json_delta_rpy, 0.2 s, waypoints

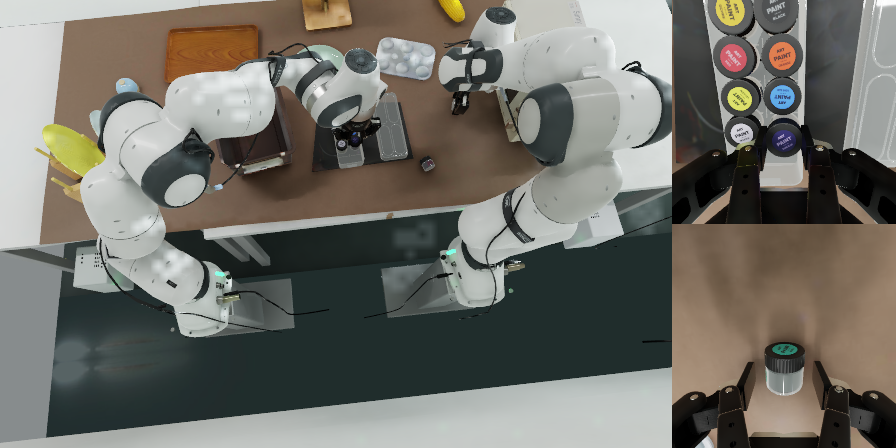R 451 -423 19, -1 0 -100, -97 24 1, 57. L 345 -93 53, 1 0 -100, 3 -100 0, 34. Camera -209 7 1086, 28 -2 -96, -10 -99 -1

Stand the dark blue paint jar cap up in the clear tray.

{"right": {"position": {"x": -0.2, "y": 0.0, "z": 1.0}, "rotation": {"roll": -0.4, "pitch": -0.4, "yaw": 0.0}, "grip": 0.19}, "left": {"position": {"x": -0.9, "y": 1.6, "z": -0.8}, "rotation": {"roll": 0.0, "pitch": 0.5, "yaw": 0.4}, "grip": 0.52}}
